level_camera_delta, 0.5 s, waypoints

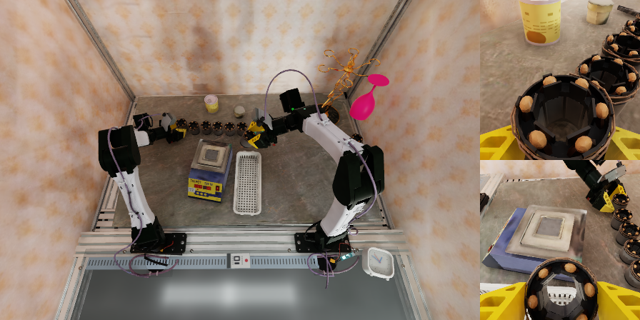R 42 641 458, -88 47 -2, -1 3 100, 49. L -282 820 635, 75 34 56, 60 -2 -80, 50. Camera 852, 0 87 49, 100 0 0

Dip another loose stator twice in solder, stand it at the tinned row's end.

R500500500500501500456 L500511499497499499516
